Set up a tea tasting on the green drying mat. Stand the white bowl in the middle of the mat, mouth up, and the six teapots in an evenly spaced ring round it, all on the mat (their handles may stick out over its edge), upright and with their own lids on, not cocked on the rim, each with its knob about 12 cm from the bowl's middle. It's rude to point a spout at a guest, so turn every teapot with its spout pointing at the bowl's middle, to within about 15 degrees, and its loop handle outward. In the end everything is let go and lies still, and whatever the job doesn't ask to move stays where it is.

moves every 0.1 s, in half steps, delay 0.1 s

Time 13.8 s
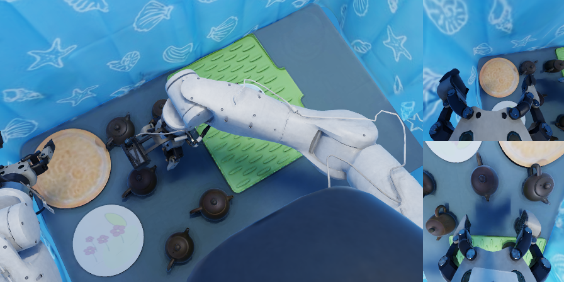C575 R460737300462589473441500581104e560678295 L394705302473564572594501534120e441695189

R440508423497478501500
R456504446497488501500
R481502479e481484503
R494502493e496484509
R503502508
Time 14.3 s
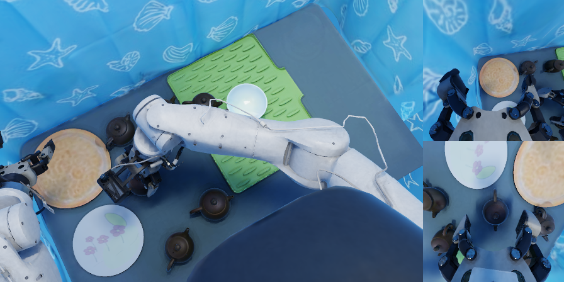C575 R451739287464587467432500574104e549676292 L394705302473564572594501534120e441695189

R502500505
hold
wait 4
R503520503
R503540503
R504556500
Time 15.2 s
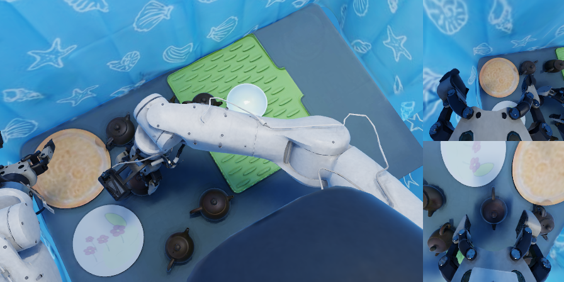C575 R451742289464588468433499574104e549676292 L394705302473564572594501534120e441695189

R501558494e489498495
R502552495e487492499
R504542502
R500530500
R497522497
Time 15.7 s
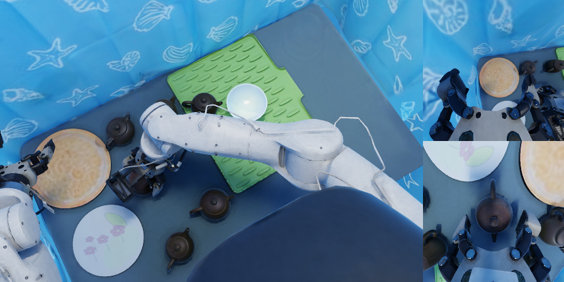C575 R451754289464588468433500574104e547675290 L394705302473564572594501534120e441695189

R500514496500500500460
R500508496500500500460e497486507
R500504496500500500469e496486509
R505504502503498499477
R503484503501500498477
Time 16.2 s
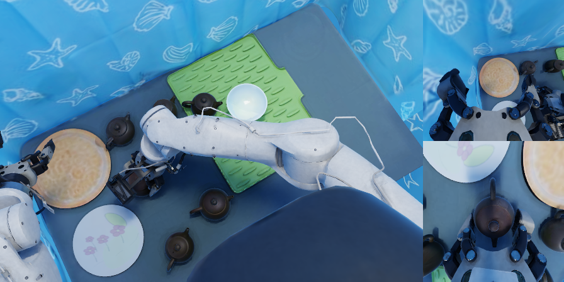C575 R451755288464587468433500574085e546674291 L394705302473564572594501534120e441695189

R504464502501500498477
R496452500
R492452499
R494472499e504482515
R496488498e500486509
